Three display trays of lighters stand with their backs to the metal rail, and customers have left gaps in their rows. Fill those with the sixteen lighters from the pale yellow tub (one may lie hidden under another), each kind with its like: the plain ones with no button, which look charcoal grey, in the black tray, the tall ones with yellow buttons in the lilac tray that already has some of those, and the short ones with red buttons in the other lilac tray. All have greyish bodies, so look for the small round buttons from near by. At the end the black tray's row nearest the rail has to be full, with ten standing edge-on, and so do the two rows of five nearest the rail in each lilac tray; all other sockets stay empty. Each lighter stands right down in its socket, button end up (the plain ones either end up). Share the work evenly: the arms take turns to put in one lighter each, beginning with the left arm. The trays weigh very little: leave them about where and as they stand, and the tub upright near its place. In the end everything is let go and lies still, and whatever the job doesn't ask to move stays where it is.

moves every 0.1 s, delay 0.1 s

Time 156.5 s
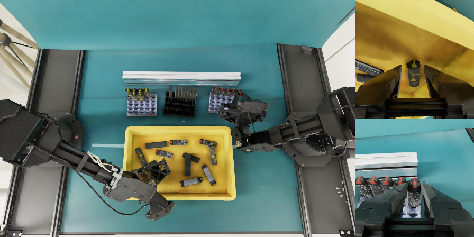C573 R559682332509532594600500491019 L474697266485594530410500457031

R500503500 L497511504
L497511504
L496508504
L496505504
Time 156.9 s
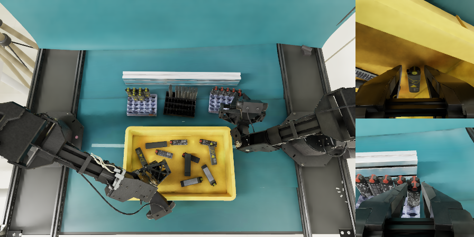C573 R559683332509532594600499491019 L474699266485594530410500457031

L496504504
L496504504
L496504504
L496504504
L496504504
L496504504
L496504504
L496504504
L496504504
L496504504
L496504504
L496504504
R500499500500500500514 L495500505
R500498500500500500514 L495495506
R500499500500500500510 L494496506
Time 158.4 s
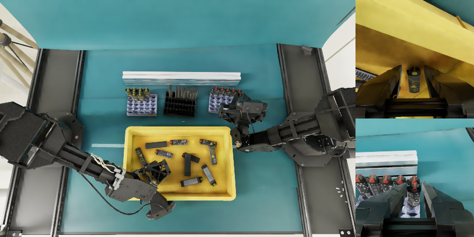C573 R559683332509532594600499491025 L474699266485594530410500457031

R500498500 L495496505
R499496498496500501500 L497497505
R498495496492500501500 L498497504
R492491485485500502500 L498498504
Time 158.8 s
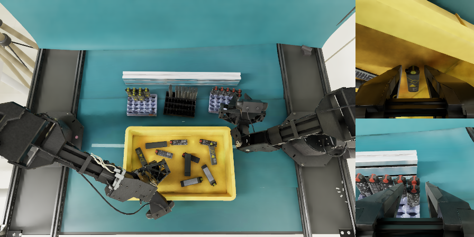C573 R559682332509535593600498491031 L474699266484594531410499457031

R488488475480500503500 L498499504
R483487467479500504500 L498501504
R480487463481499504500 L499502504
R480489464483499504500 L499503504
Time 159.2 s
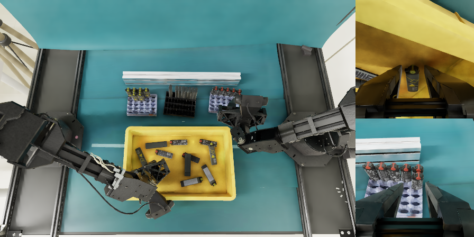C573 R556679324509553584600497491031 L473699266484594531410499457031

R482490469486499503500 L499503504
R485492474489499503500 L499503504
R487492479492499502500 L499503504
R490494482493499502500 L499503504
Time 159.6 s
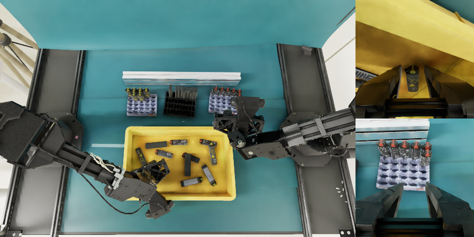C573 R550677314508566574600497492031 L473699266485594531410499457032

R491494485494499502500 L499503504
R492494487495500502500 L499503504
R492494489496499502500 L499503504
R493494490497499502500 L499503504
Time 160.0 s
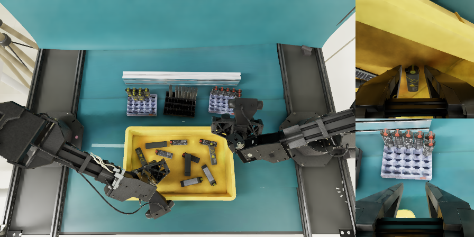C573 R549676310508570571600497491031 L473699266485594531410499457032

R493495489497499502500 L499503504
R492494489496499502500 L499503504
R493495492497499502500 L499503504
R495496495 L499503504
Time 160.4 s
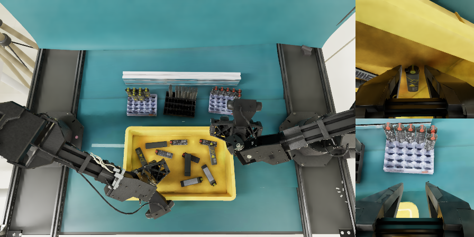C573 R548675308508573568600498491031 L473699266485594531410499457032

R496496497 L499503504
R497496497 L499503504
R497496497 L499503504
R497497497 L499503504
R498498498 L499503504
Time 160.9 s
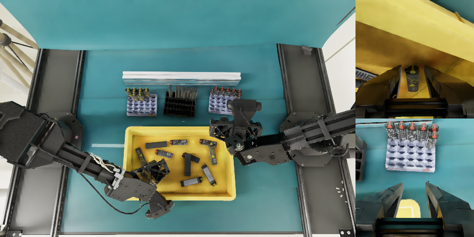C573 R547674307507573568600499492031 L473699266485594531410499457032

L499503504
L499503504
L499503504
L499503504
L499503504
L499503504
L499503504
L499503504500499500476
L499503504500499500476
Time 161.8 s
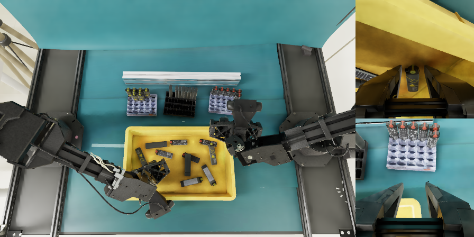C573 R547674306506573568600499492031 L473699266485594530410499457022

L498502504500499500486
L498502504500499500489
L498502504500499500489
L498502504500499500489
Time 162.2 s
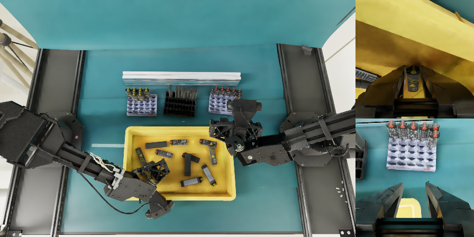C573 R547674306506573568600499492031 L474699266485594530410500457019

L498502504
L498502503
L498489503
L498477503
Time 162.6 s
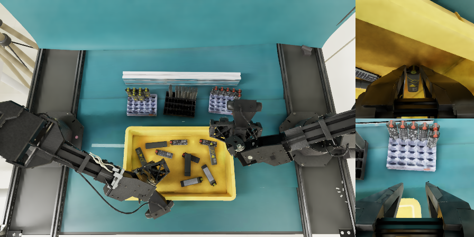C573 R547674306506573568600499492031 L473699267485594530410500457019

L500463505504502500490
L503455505507506499490
L505451510510509499490
L504450514511511499490
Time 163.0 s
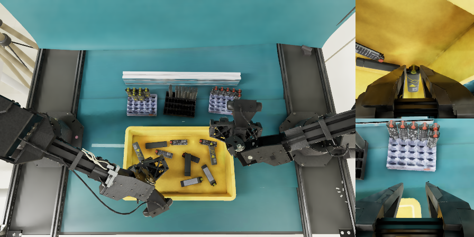C573 R547674306506573568600499492031 L472687271484591539409501459019

L504465508504529509490
L504480501497546519490
L503490497493555525490
L503493496492556526490
